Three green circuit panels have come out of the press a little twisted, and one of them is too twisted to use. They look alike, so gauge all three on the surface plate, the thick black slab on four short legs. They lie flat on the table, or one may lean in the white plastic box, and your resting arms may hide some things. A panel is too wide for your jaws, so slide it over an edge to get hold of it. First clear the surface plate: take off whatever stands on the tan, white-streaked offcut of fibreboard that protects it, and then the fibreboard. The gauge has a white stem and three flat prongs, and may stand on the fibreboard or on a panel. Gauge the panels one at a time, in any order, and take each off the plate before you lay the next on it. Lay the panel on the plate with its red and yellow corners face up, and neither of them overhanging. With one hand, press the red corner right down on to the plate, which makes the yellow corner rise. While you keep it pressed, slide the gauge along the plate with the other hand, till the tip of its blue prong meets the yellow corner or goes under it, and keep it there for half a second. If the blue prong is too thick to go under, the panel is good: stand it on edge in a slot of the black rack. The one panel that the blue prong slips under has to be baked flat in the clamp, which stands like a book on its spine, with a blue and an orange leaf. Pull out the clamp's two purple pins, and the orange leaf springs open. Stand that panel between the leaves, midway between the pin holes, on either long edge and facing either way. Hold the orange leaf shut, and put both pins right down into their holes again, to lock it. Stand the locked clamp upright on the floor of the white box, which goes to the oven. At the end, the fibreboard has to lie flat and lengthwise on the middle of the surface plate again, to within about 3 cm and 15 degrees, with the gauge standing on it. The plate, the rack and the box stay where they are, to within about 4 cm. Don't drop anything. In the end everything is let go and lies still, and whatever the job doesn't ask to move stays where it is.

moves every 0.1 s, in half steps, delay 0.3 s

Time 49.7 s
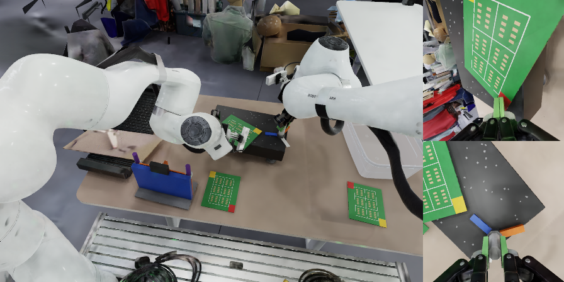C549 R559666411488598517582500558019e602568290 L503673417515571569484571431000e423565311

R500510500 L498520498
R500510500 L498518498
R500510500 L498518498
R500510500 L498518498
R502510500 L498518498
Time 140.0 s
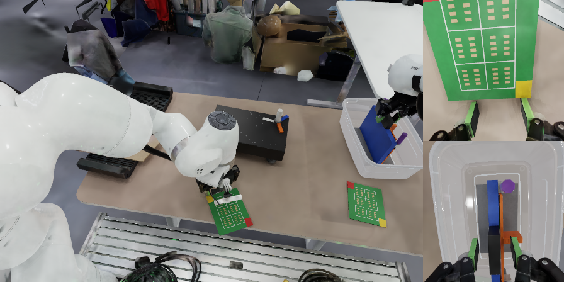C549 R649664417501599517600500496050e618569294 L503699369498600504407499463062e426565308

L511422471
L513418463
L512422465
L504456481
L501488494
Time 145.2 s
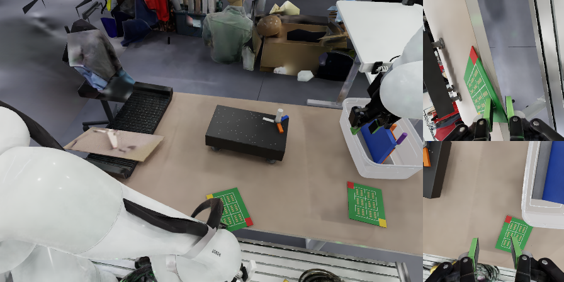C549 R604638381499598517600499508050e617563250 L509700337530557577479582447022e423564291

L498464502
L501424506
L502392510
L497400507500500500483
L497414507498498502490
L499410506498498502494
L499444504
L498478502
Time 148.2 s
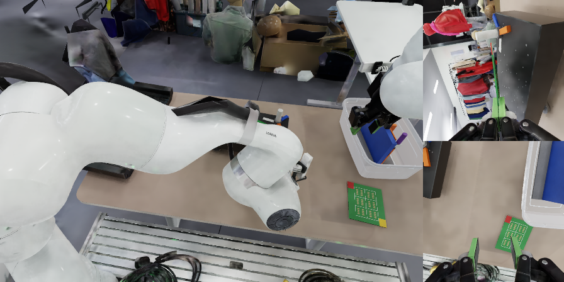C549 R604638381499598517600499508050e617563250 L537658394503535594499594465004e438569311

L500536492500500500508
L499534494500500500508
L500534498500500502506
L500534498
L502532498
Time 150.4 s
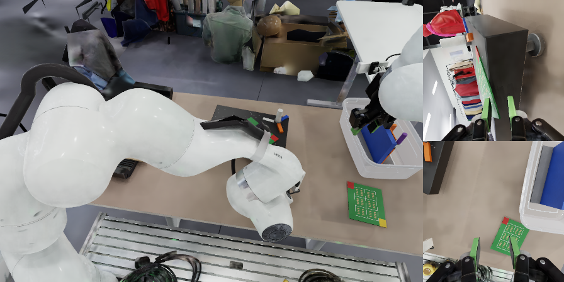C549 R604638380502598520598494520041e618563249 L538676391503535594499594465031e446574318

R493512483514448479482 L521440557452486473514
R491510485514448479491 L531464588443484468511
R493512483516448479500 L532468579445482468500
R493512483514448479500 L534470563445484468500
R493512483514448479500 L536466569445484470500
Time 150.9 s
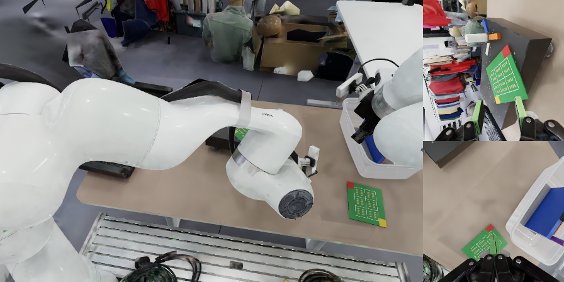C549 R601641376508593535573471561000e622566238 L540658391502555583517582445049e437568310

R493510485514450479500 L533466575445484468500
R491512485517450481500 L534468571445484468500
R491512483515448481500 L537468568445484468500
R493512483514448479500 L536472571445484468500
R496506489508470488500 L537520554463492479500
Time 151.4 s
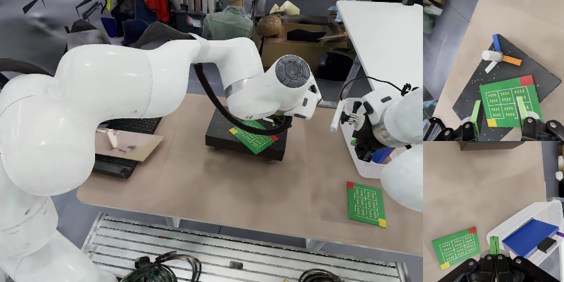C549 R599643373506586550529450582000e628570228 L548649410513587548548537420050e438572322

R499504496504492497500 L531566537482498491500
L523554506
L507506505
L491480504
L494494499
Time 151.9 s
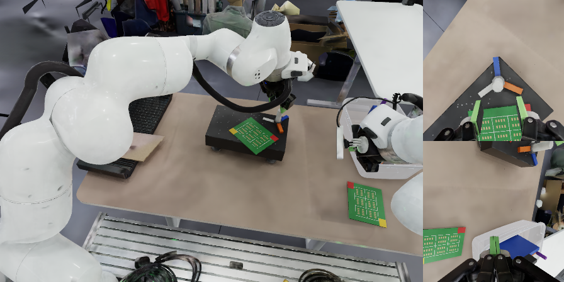C549 R597645370500582558500442582000e634574223 L557654423527594519559499419050e443582338

L500506500
hold
hold
hold
hold
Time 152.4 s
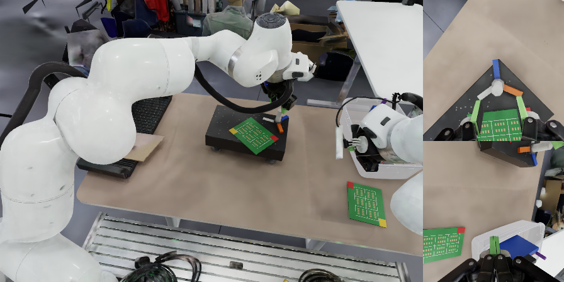C549 R597645370500582558500442582000e633574223 L557654424527594519559499419050e444583339

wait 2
L505522507
L512544512
L517554515
L517544513
L512528510
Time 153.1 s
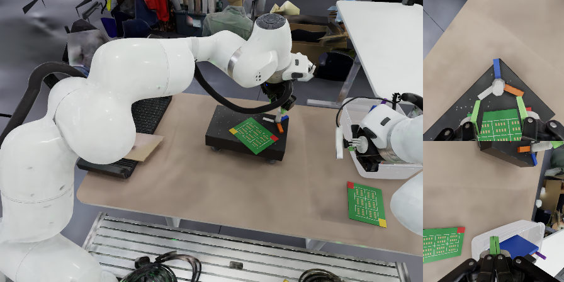C549 R597645370500582558500442582000e633574223 L557656424527594520559500419050e444584339

L512528510
L510520508
L505506505
L500496502502500500460
L500498500500500500460
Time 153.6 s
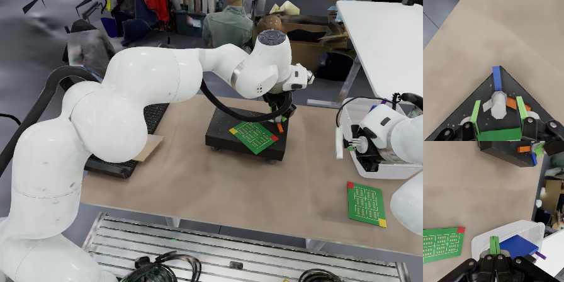C549 R597645370500582558500442582000e633574223 L560666426527594519559499419050e447588343

L500502500500500500460
L502500502500500500462
L502500500500500500471
L502502500500500500480
L500502500500500500481
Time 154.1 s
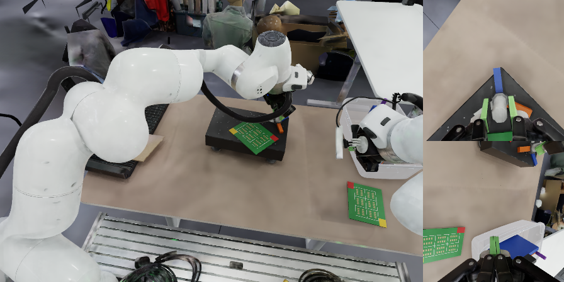C549 R597645370500582558500442582000e633574223 L560666427527594520559500420024e448589343

L500502500500500500481
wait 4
L500456500
L500410500
L498422498
L495472495
L502516500
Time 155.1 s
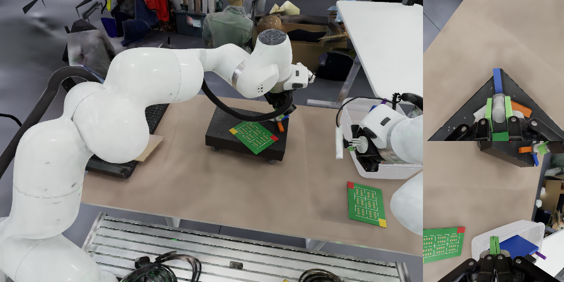C549 R597645370500582558500442582000e633574223 L561662427528594520559500420019e448588343

L503504504
L498486500
L498490498
hold
hold
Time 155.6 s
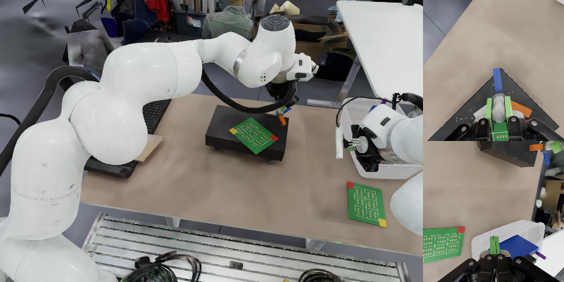C549 R597645370500582558500442582000e633574223 L561656427528594520559500420019e448587341

hold
hold
R460512526500508498500 L452500495500524500490
R418526552499514496500 L404500490500548500490
R392538574501518494500 L368500489498554498490
R403532576503518495500 L375500483500552498490
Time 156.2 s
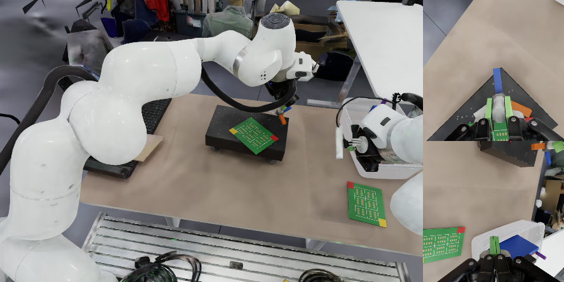C549 R596645371501582558501442582000e631573225 L560656427528594519556500417019e446586340

R411522568511520496500 L392504478500554498490
R407524565516522497500 L387504483500554498490
R403532569518522499500 L383502484498554500490
R406530573520524498500 L385500483498554500490
R434538568518518499500 L393506484498550500490
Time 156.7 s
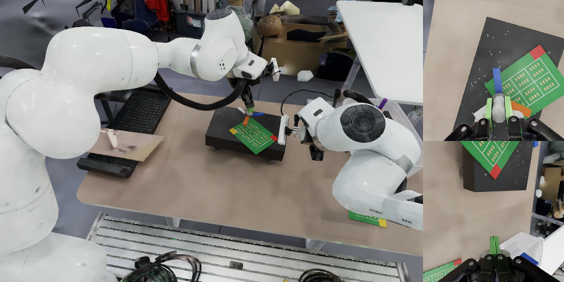C549 R571654386512579560512439578000e613563250 L529656424534594504510500401019e429574333

R461548560512512498500 L395512485498548498490
R496554552506504499500 L439538489500528498490
R501552549 L479554496500508500490
R501528526 L507540497
R500506510 L502512500
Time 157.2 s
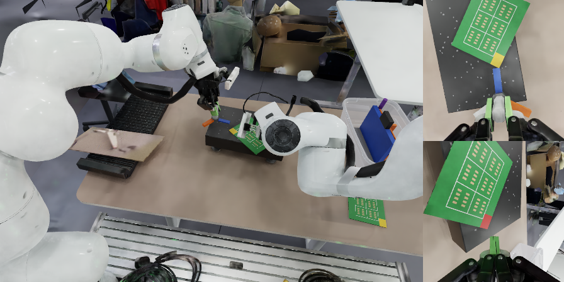C549 R554665402522572566522430568000e603564276 L501658421532594487465499406019e422570328

R498490500 L493492503
R500496498 L496496499
hold
hold
hold
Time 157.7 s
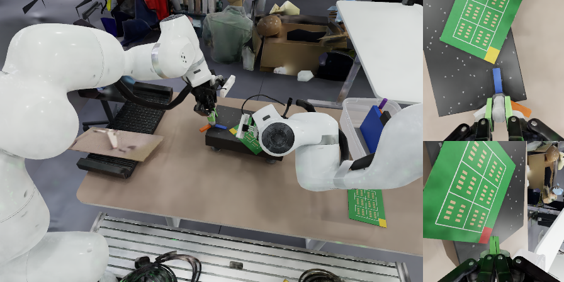C549 R555670406522571567522429567000e603566284 L500664421532594487463500407019e421571328

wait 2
R496506503 L501506504
R493514505 L502512508
R493512505 L503512507
R496508503 L503508504
R498506502 L500504500
R500512500
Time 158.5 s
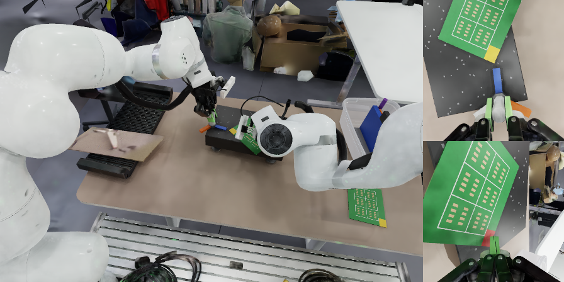C549 R554672407522571567522429567000e603566286 L500666421531594487463499407019e421571329

R500514500
R500514500
R500518498
R502518498
R501518496
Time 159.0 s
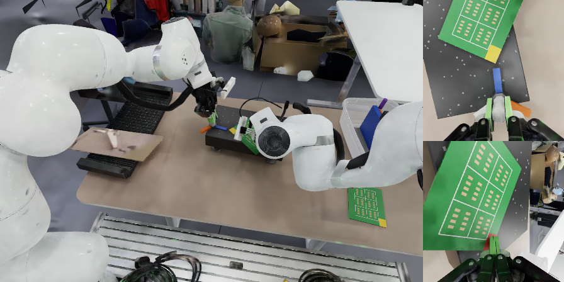C549 R553673407523570568522429567000e602567287 L501666421532594487463499407019e421571330

R501518496
R501518496
R501518496
R501518496
R501518496
R501518496
R501518496 L504502499
R501518496 L509502496
R501518496 L511502496
R501518496 L511502496
R501518496 L509502496
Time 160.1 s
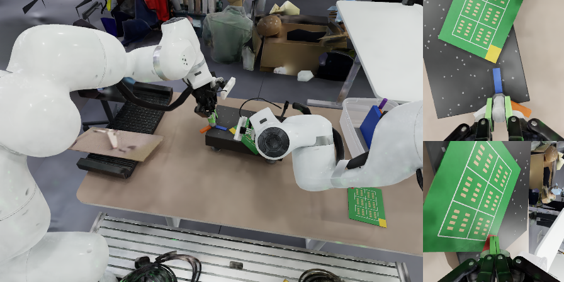C549 R553673408523570568522428566000e602567288 L501666421531594487463500407019e421571330

R501518496 L509502496
R501518496 L511502496
R501518496 L512502498
R501518496 L500500500
R501518496
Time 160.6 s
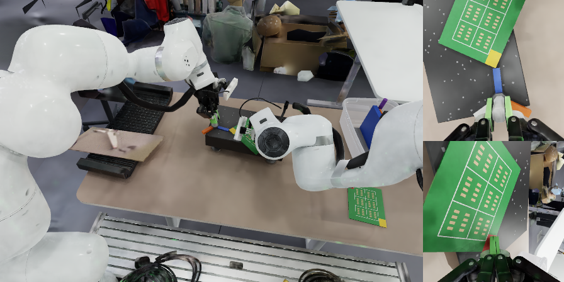C549 R553673408523570568522428566000e602567288 L502666421531594487463500407019e422571330

R501518496
R501518496
R501518496
R501518496 L502500500
R501518496
R501518496
R501518494
R501518496
R501518494
R501518494
R501518494
R501518494
R501518494
R501518494
R501518494
R501518494
R501518494
R501518494
R501518494
R501518494
R501518494 L487480505
R501518494 L472458512
R501486482 L511446514502498500490
R500456469 L563452510502496500490
R538450446483500505540 L617480506500490502490
R577462434471500508540 L621494515500486502490
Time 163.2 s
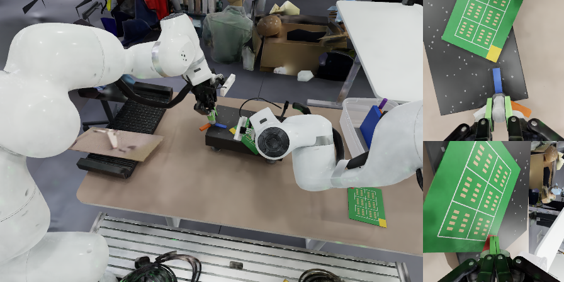C549 R553673408523570568522428566000e603567286 L500662422532594487463499407019e422572330

R607492431463498511540 L618496518502468502490
R605498431463498511540 L619494514502452502490
R600502426461498509540 L606492510502444502490
R600498428463498509540 L592494511502440500490
R601502432467498510536 L572494517504440501490
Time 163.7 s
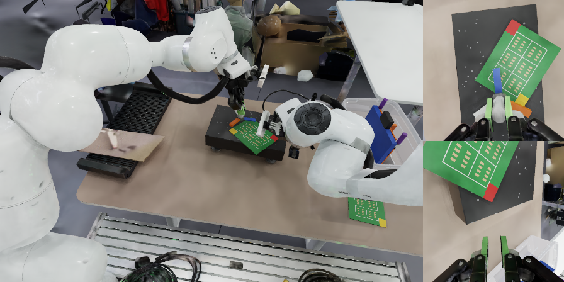C549 R570666394519583552526445579025e606562267 L529659424533594492481499402019e430577338

R603508431471498510527 L571494511502440502490
R603512433473498507518 L571494511502438502490
R601512434475498507509 L570496515504438501490
R599516434479498506500 L547518511504458501490
R604518435483498505500 L528538507502478502490
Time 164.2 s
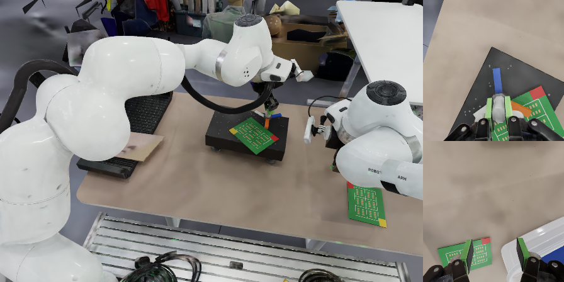C549 R597667376512596524528473592070e613562252 L552659425532594511536498407019e442582339

R604522435487500505500 L502538512500492500490
R604524435487500505500 L500520510
R602528438489498504500
R602528438486498503500
R568556461492500502500 L498502498502498500531
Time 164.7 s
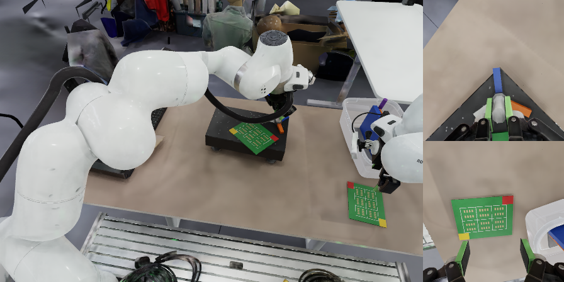C549 R625672359507600506529492595075e618564244 L561666426527594519559500419019e451588340

R531582482 L498502498502498500531
R502564500 L498502498502500500531
R502520502 L499492504502500500522
R503484504 L496492503500500500514
R501494496 L498498500500500500505
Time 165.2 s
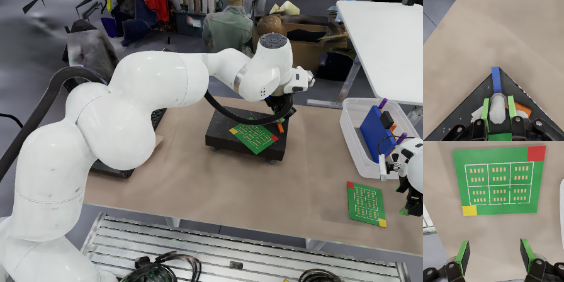C549 R641686348505600498528500596075e619564245 L561668426527594520559500420031e450588340

hold
hold
hold
hold
hold
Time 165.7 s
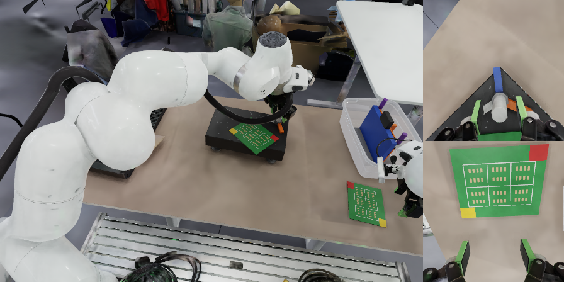C549 R642686348505600499528500596075e619563246 L560667426527594520559500419049e450587339

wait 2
L497448494502502502500
L492396489507504503500
L472410461525514512490
L458468439543524520490
L457526427552528518494
L457522433552528517500
L452516440552528518500
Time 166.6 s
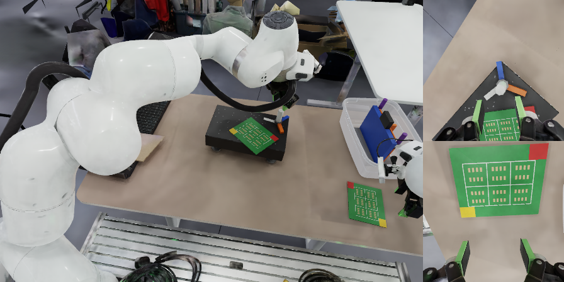C549 R642686348505600499528499596075e619563246 L557651422524592530552514415043e446580332

L457516437553528520500
L461518434552528518500
L460514438552528517500
L458512439552528517500
L457512437552528517500
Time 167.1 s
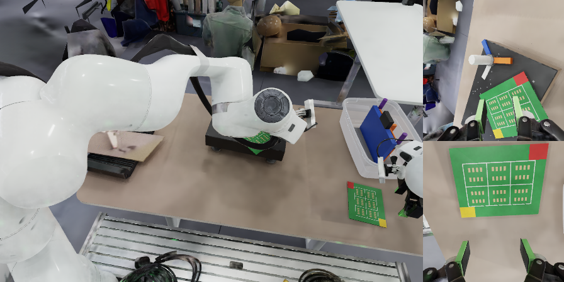C549 R642686348505600499528499596075e619563246 L546656404522574563520560423040e435569314

L461512434552528517500
L461512434552528517500
L477504466530516508500
L495498493508504498500
L509490513
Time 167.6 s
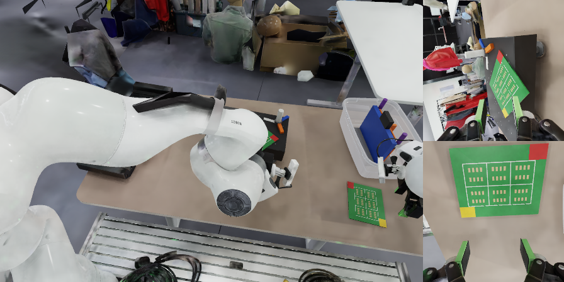C549 R642686348505600499528499596075e619563246 L535661386532544584489590457040e426565303

L505496505
L506500497
hold
hold
hold
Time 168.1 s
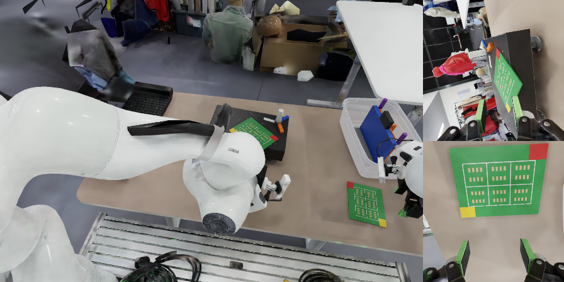C549 R642686348505600499528499596075e619563246 L533661384535538586486593465040e424564301

hold
L506530511
L510558522
L517568533
L519552535
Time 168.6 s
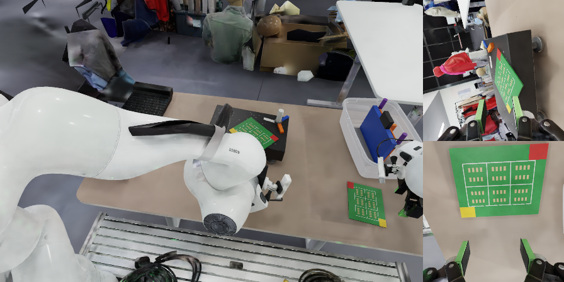C549 R642686348505600499528499596075e619563246 L534661384535537586486593465040e425565302

L516524532
L512516530
L512512530
L514512530
L510508519
